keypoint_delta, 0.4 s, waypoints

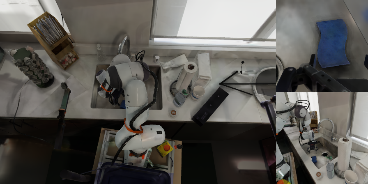R -110 1365 576, 44 86 -27, -45 -6 -89, 88. Camera 1278, 1 90 44, 100 -2 0

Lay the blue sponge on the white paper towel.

R525561492507496507506499498
